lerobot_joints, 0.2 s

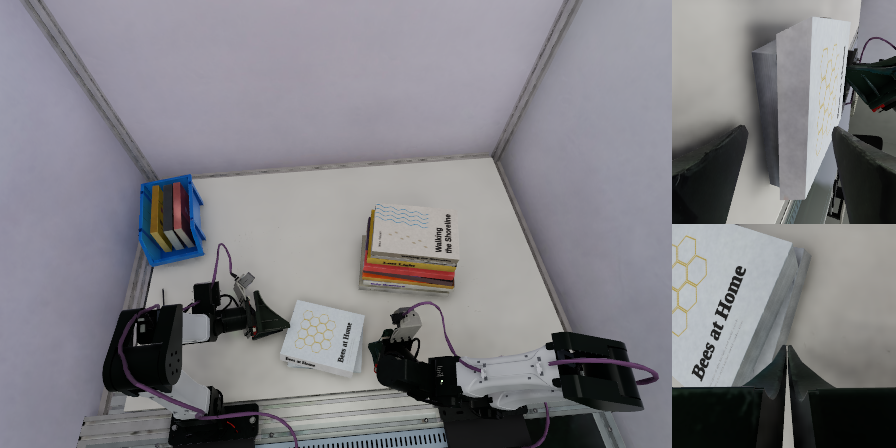R joints 79 66 15 7 43 64, 140 -72 47, 77 38 -51, 15 -89 -43, 0. L joints 1 96 22 13 67 -18, 210 152 40, 22 -91 -35, -13 -38 92, 61. Camera -101 14 976, 54 -2 -84, -7 -100 -2
{"right_j1.pos": 78.9, "right_j2.pos": 66.1, "right_j3.pos": 14.6, "right_j4.pos": 6.8, "right_j5.pos": 43.2, "right_j6.pos": 64.3, "right_grip.pos": 0, "left_j1.pos": 1.3, "left_j2.pos": 95.9, "left_j3.pos": 21.7, "left_j4.pos": 13.1, "left_j5.pos": 66.6, "left_j6.pos": -18.2, "left_grip.pos": 70}

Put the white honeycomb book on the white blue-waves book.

{"right_j1.pos": 78.9, "right_j2.pos": 66.1, "right_j3.pos": 14.6, "right_j4.pos": 6.8, "right_j5.pos": 43.2, "right_j6.pos": 64.3, "right_grip.pos": 0, "left_j1.pos": -0.9, "left_j2.pos": 94.7, "left_j3.pos": 19.7, "left_j4.pos": 18.2, "left_j5.pos": 64.6, "left_j6.pos": -23.6, "left_grip.pos": 71}
